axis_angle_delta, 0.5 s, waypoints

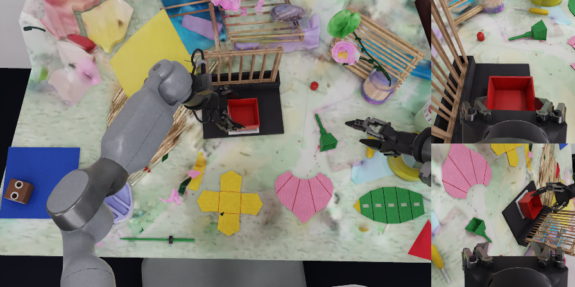R 453 -335 180, 47 54 -70, 41 58 71, 77. L 573 -83 59, -3 -64 -77, -100 4 0, 80. Camera 124 37 1326, 28 -3 -96, -11 -99 0

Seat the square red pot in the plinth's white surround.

right gripper: 7.8
left position: 0.0 0.0 -0.7; rotation: 0.03 0.88 0.47 0.2; gripper: 6.6
